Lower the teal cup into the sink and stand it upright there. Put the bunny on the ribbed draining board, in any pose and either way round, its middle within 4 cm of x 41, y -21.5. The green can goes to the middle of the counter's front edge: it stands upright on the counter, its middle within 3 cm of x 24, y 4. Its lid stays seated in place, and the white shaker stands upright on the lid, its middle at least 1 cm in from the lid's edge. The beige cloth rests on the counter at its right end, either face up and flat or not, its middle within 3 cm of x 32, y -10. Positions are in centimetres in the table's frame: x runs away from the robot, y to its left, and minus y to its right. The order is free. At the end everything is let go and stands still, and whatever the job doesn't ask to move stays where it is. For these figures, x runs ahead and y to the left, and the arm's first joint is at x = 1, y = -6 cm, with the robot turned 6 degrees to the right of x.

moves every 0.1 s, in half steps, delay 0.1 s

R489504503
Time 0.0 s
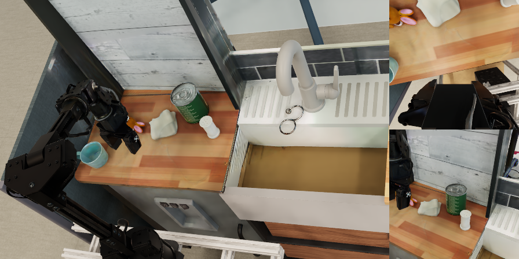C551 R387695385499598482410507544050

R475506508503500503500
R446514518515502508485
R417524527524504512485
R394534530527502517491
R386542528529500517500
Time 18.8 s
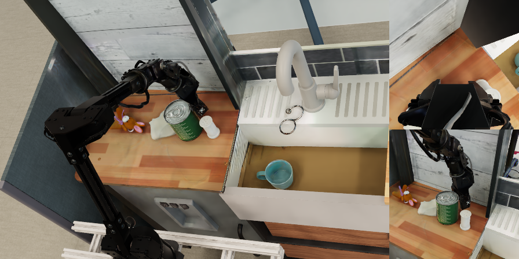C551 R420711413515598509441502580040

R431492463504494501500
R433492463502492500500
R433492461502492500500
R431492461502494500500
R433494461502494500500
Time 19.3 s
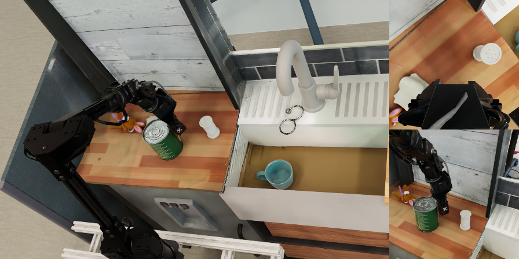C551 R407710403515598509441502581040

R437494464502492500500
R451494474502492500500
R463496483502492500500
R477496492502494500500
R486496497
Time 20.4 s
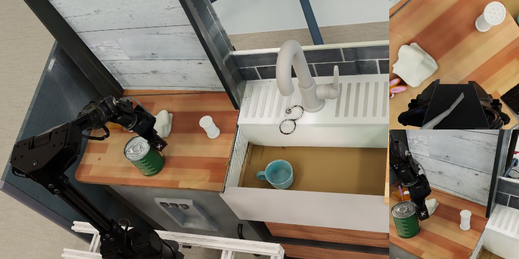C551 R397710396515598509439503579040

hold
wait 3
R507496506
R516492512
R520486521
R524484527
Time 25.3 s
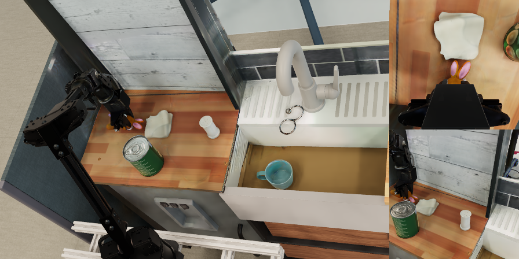C551 R373714418501600497507503600018

R499476504
R499484504
R499488504
R499488504
R500488502
R500488502
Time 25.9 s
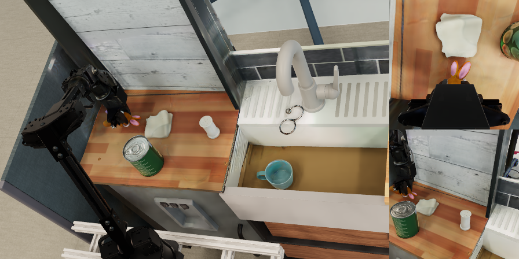C551 R373711418500600497507503600018

R499492504
R500496502
hold
hold
R509496496500502500490
R519492490
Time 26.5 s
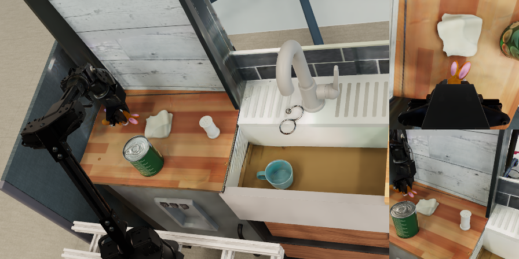C551 R373710418500600498507501600018

R543484475500508500490
R568480465500512500490
R599476458500522498490
R622472456502532499490
R633474452504540501490
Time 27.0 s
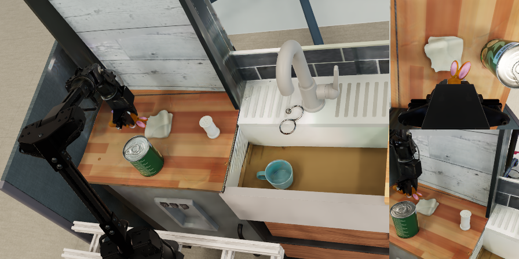C551 R384705410500600497514503599018

R639478453504544499490
R643486454502548499490
R644490457502550499490
R646498459500552498490
R647504462500552498490
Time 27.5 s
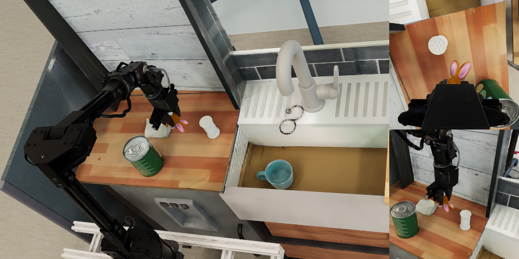C551 R413701400498600498547502588018

R649514470500550500490
R650522477500550500490
R645534496498546500490
R638544509496542501490
R607552532495534503490
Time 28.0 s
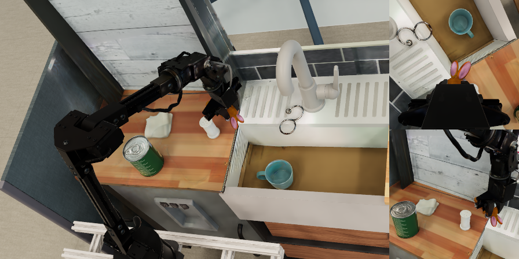C551 R445702399500600502575498566018

R579558546495528503490
R544556548495518503490
R520552544495512503490
R506552524495508503490
R500554508
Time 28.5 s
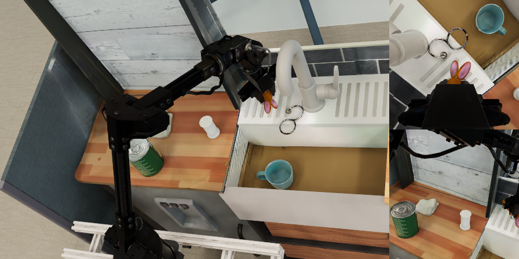C551 R460711410500600500586499551018

R496546499
R498536500
R498524500498502500523
R499518498498500500523
R500514498498500500516
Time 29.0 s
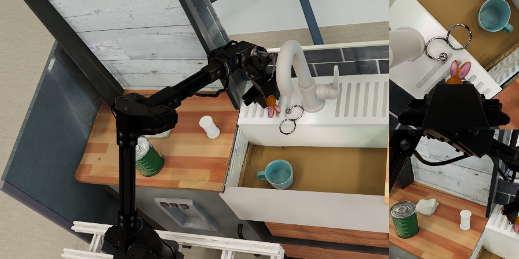C551 R460717411500600500586500550031

R500510498
R499512498
R499512498
R500508500
R498506500
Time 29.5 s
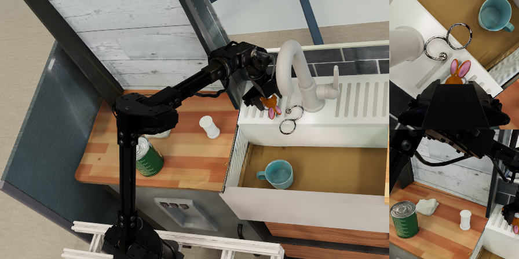C551 R460718411500600499587501550040

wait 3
R500490498
R500478500
R499454496
R496434491
R477420470504500499510
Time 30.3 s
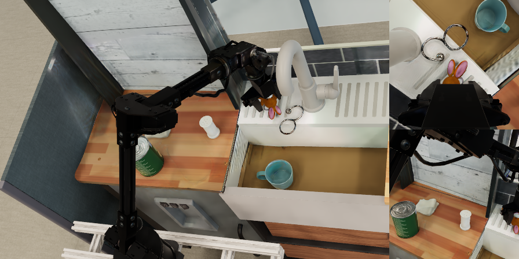C551 R459714410498600498587503550040

R457422446504500499510
R430436440502500499506
R411448450
R396468479
R391480507505496497500
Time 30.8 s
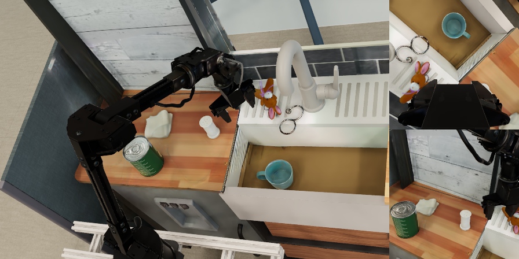C551 R444703398497600497588504548049

R407498517505494497500
R422508518502492499500
R454512511
R476512506
R492506500
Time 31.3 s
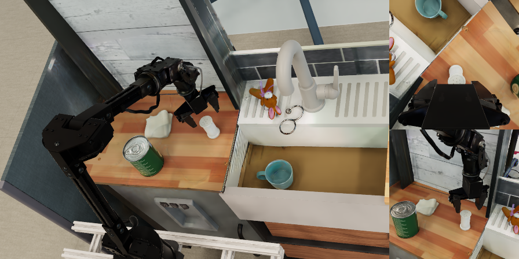C551 R427705401499600499587502550049

R496500499
hold
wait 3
R499512498
R499526498
R497538497
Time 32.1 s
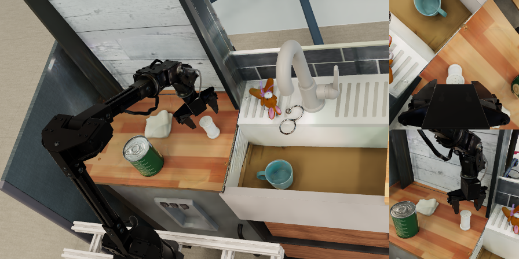C551 R426706401499600501587500550049

R497546497
R499542496
R499534496
R499518498498500501467
R500508498498500500467
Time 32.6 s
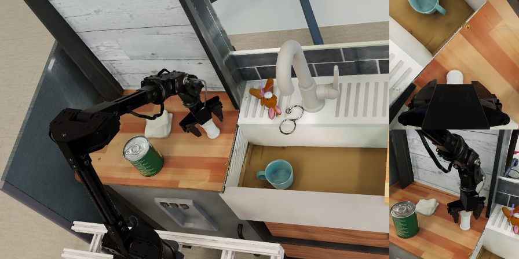C551 R426714401499600500587500550043

R500504500500500500480
R500504500500500500488
R500502498500500500488
R500502498500500502488
R500492500
R500482498
R502462500
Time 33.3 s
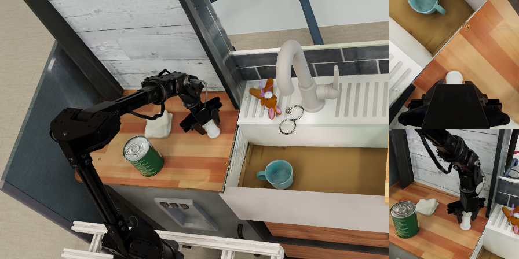C551 R426714401499600500587500550029

R500446498
R503450503
R504460507
R503476505
R503484503
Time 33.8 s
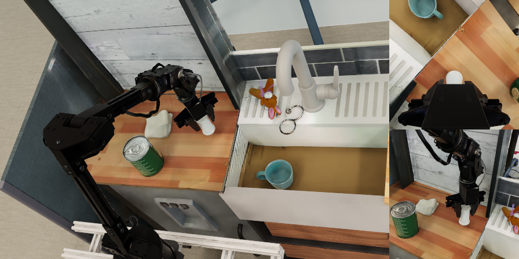C551 R425708399498600498587503550029

R501488502
R501490502
R501490502
R501490502
R501492502
R501494502
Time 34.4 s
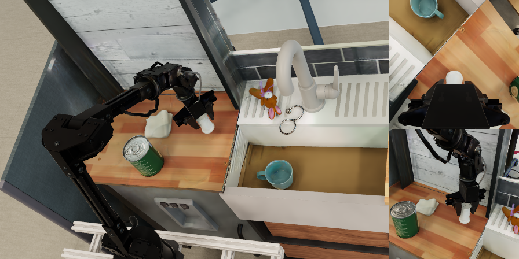C551 R425707400498600499587502550029

hold
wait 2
R493496496
R483492496
R456480487
R434470484
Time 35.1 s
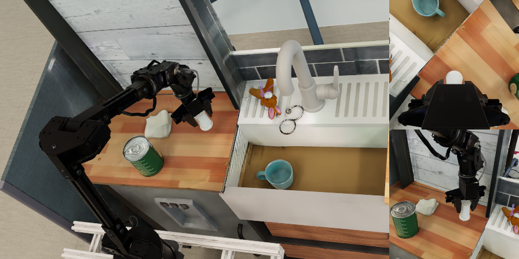C551 R423704400499600500588501548029

R408452473
R396440469
R389448467500494498490
R386462468502492499490
R398482469500490498490
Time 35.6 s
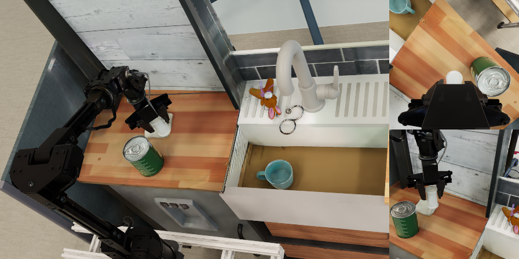C551 R400692393498600500589502546029

R410494472500490498490
R437508481498492500490
R458516486498492500490
R480526491
R491534496
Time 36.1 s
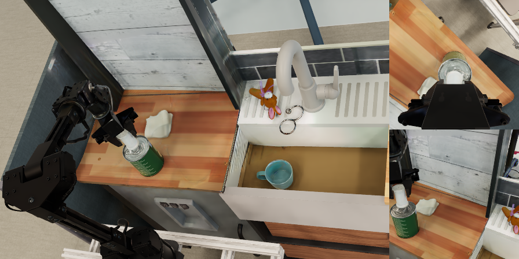C551 R387692389499600500587501550029

R497532497
R499528498
R499520498496500499522
R499512498498500500522
R499510496498500500515
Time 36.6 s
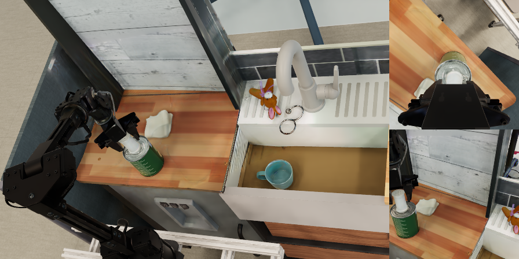C551 R387696389499600500587501550041

R499510498
R499510498
R499510498
R499506498
hold
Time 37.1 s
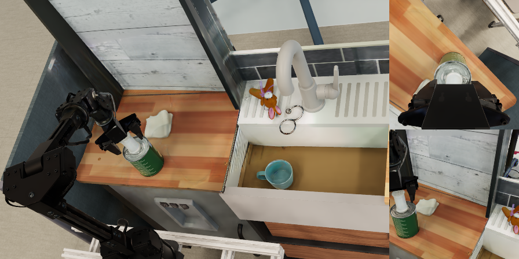C551 R387696389499600500587501550049

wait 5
R500488500
R500478500
R500458500
R500444500
R494450515
R490466526
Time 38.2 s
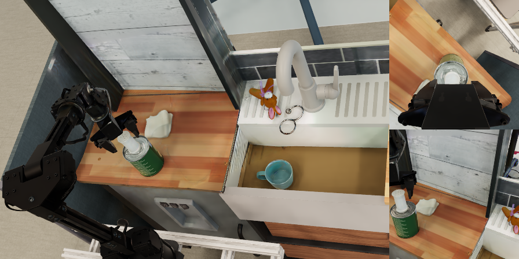C551 R386690389499600498587502550049

R486488550502500499475
R485506570500500500475
R502540577496500499486
R519564575
R530584563
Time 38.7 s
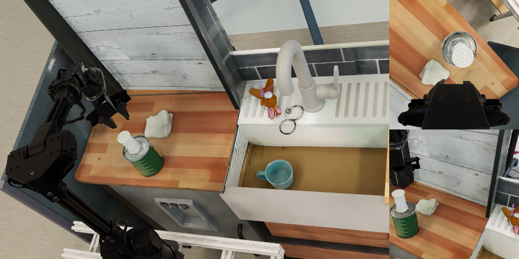C551 R384694404499600499586501551025

R539592553
R534582537
R528568527
R519544517
R514528510
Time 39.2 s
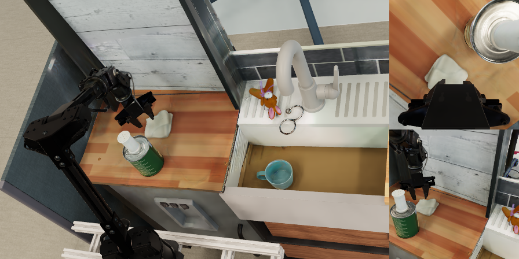C551 R389712412500600498586501550025

R511510507
R509502504
R509498504
R509498504
R509498504
R509498504
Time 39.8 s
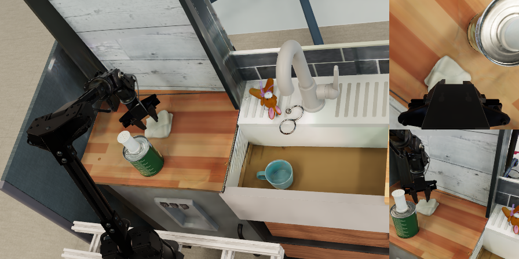C551 R389713412500600498586501551025

R507498506
R503498503
hold
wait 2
R501510504
R499520506
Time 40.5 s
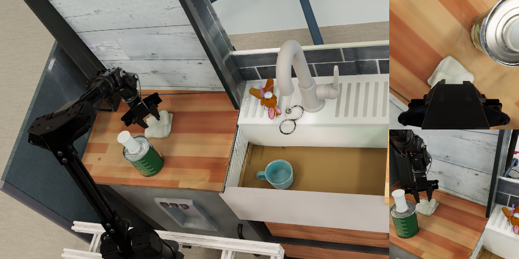C551 R390713413500600499586501550025

R499532506
R499538506
R500532502
R500524500
R510512494
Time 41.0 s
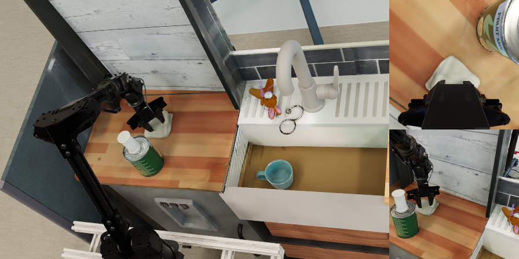C551 R390720414500600499586500550025

R519508490
R542506479
R563504470
R577504461
R581504462498506500500
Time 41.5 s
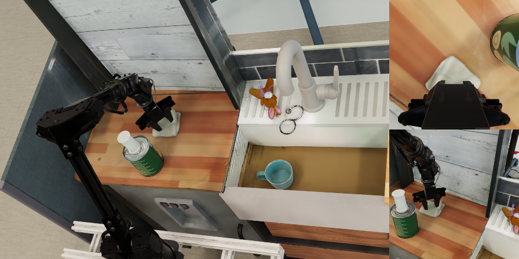C551 R397720413500600502585499553025

R580504460498506500500
R580504458496506501500
R580504458496506501500
R580504460496506501500
R573504460498508501500
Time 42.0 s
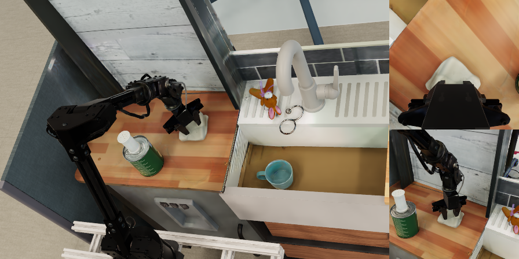C551 R417720405500600501585499553025

R565506460498508501500
R549504469498506501500
R532504477496506501500
R514506483
R503504486
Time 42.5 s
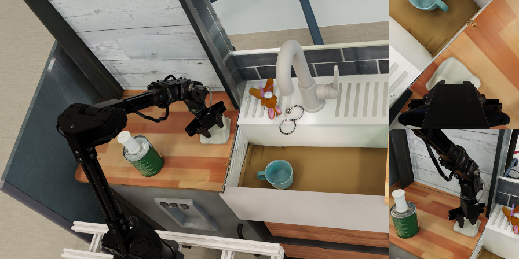C551 R427720401500600502586499551025

R498504489
R498504489
R498504489
R498504491
R500504492
R499504494
R499502496
R499502496
R499502496
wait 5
R500490500
R500480500
R500462500
R501442506
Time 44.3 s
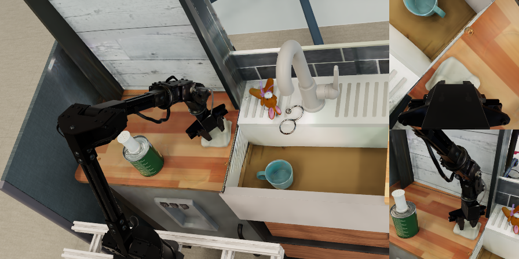C551 R427719399499600498587502550025

R494438501507498498525
R487440495509498496525
R471440474507498496514
R455440456507498498500
R455446458507500498500
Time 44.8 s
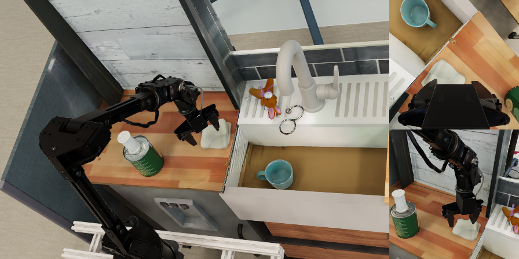C551 R423708390498600497587504548049

R456454469507498496500
R467466484507496496500
R477472492507494498500
R487480503505496497500
R494484509505496497500
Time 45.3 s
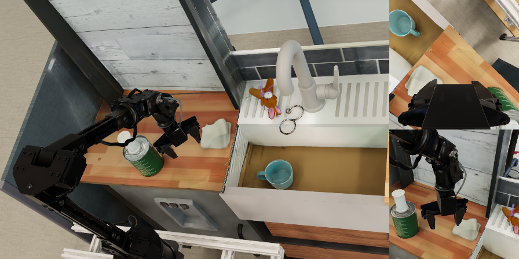C551 R416703383498600498588503548049

R495488511505496497500
R496488509505496497500
R495488511505496497500
R495488511505496497500
R498490510
R499494506
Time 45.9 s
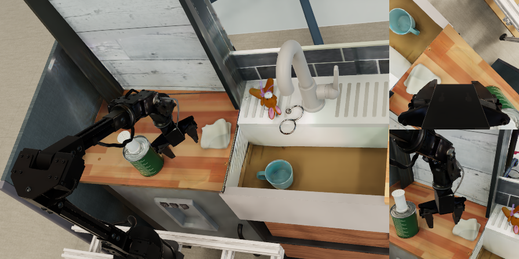C551 R416703383498600498587502550049

R500496502
R501496502
hold
hold
hold
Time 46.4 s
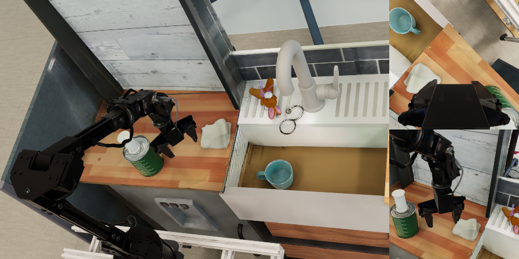C551 R415702383499600499587502550049

hold
hold
hold
hold
hold
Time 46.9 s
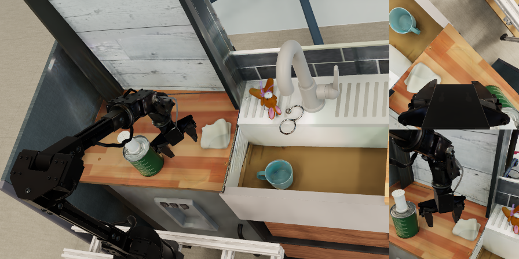C551 R415702384499600499587502550049

hold
hold
hold
hold
hold
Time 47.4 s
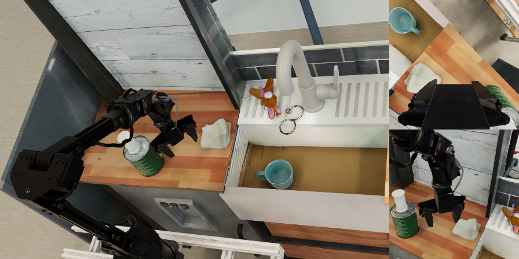C551 R415702384499600499587502550049

done
